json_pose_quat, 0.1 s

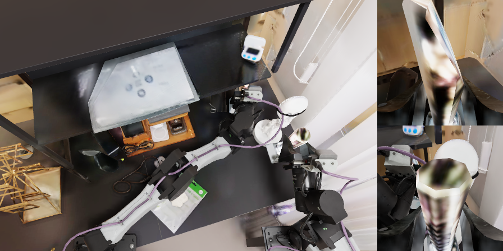R 255 -276 241, 98 -4 20, -3 -100 -4, 39. L 516 -186 133, 98 -11 19, -11 -99 -2, 40. Camera -14 28 907, 44 -1 -90, -4 -100 -2
{"right": {"position": [0.255, -0.276, 0.241], "rotation": [0.001, 0.631, -0.025, 0.775], "gripper": 0.039}, "left": {"position": [0.516, -0.186, 0.133], "rotation": [0.037, 0.635, -0.042, 0.771], "gripper": 0.040}}

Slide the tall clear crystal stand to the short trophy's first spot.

{"right": {"position": [0.256, -0.276, 0.241], "gripper": 0.000}, "left": {"position": [0.518, -0.190, 0.123], "rotation": [0.049, 0.637, -0.055, 0.768], "gripper": 0.000}}
